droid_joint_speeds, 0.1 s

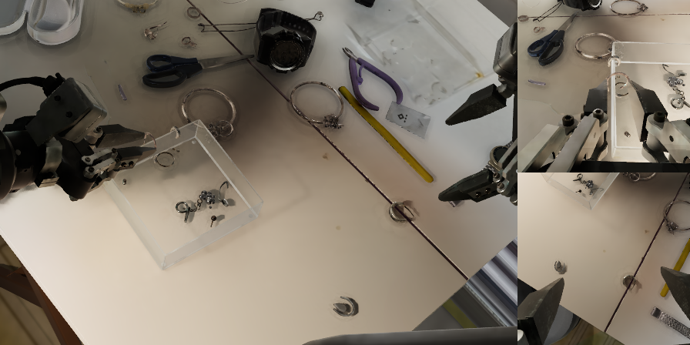R joints -89 -31 51 127 83 -33 -23, 359 -135 158, 16 44 -88, 94 -34 0, 88. L joints 143 24 -70 -107 -68 -18 13, 451 134 43, 44 -77 -47, -87 -49 0, 20. Camera -2 199 699, 52 -23 -82, -12 -97 20

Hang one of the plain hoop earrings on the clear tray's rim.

[0.00, 0.00, 0.00, 0.00, 0.00, 0.00, 0.00, 0.00, 0.08, 0.05, 0.00, 0.05, 0.02, -0.07, -0.04, 0.83]
